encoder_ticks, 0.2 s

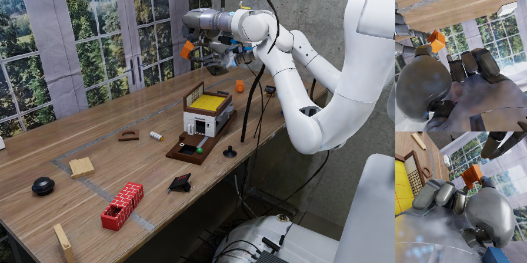R joints -56 8 -2 -126 47 -51 -23, 598 -23 282, 48 82 31, -47 -6 88, 39, tips -72 -135 230, -70 -187 231, -38 -144 129, -10 -143 128, 2 -156 117. L joints 51 -1 34 -129 108 28 -45, 568 19 331, 55 -18 -81, 78 44 43, 44, tips -68 137 224, -66 191 224, -30 148 125, -9 148 127, 6 160 114. Camera -58 863 550, 51 -71 -48, -81 -58 0
1408,2134,2020,620,2584,1469,1785,39,-72,-135,230,-70,-187,231,-38,-144,129,-10,-143,128,2,-156,117,2623,2039,2437,577,3273,2368,1540,44,-68,137,224,-66,191,224,-30,148,125,-9,148,127,6,160,114

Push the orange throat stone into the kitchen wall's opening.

1408,2134,2020,620,2584,1469,1785,24,-72,-135,230,-70,-187,231,-38,-144,129,-10,-143,128,2,-156,117,2624,2042,2433,570,3269,2365,1535,47,-68,137,224,-66,190,224,-30,148,125,-9,148,127,6,160,114
